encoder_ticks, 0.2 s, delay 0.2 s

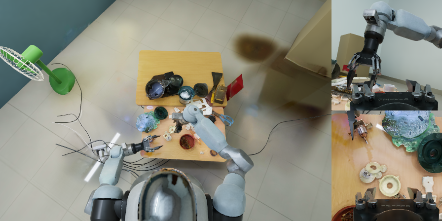R joints -23 65 -19 85 -29 -37 -77, 449 -34 68, 0 29 -96, 100 3 1, 67. L joints 63 -68 -18 -66 -35 -26 78, 340 49 122, 28 -95 14, -95 -26 16, 69. Camera 76 6 1354, 36 2 -93, 4 -100 0
1782,2792,1827,3016,1718,1626,1173,67,2769,1270,1844,1298,1648,1750,2935,69

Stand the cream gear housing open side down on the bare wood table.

1733,2810,1863,2953,1756,1706,1239,64,2769,1271,1844,1298,1648,1750,2935,68
